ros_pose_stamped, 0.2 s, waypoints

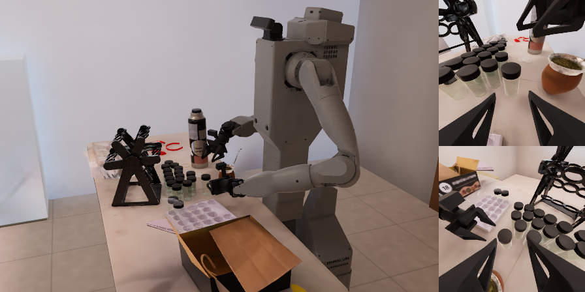R 375 -81 169, 73 51 -46, 57 -82 1, 56. L 386 26 83, 23 -93 -28, -97 -24 -1, 58. Camera 987 1686 914, -33 -88 -34, -93 36 0
right_pose: {position: {x: 0.3746, y: -0.0807, z: 0.1690}, orientation: {x: -0.814, y: -0.259, z: -0.497, w: 0.154}}
right_gripper: {position: 0.0560}
left_pose: {position: {x: 0.3858, y: 0.0259, z: 0.0827}, orientation: {x: 0.627, y: -0.495, z: 0.474, w: 0.370}}
left_gripper: {position: 0.0582}

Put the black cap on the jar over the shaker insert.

right_pose: {position: {x: 0.3745, y: -0.0806, z: 0.1689}, orientation: {x: -0.814, y: -0.259, z: -0.497, w: 0.153}}
right_gripper: {position: 0.0572}
left_pose: {position: {x: 0.3844, y: 0.0277, z: 0.0807}, orientation: {x: 0.628, y: -0.496, z: 0.471, w: 0.371}}
left_gripper: {position: 0.0600}
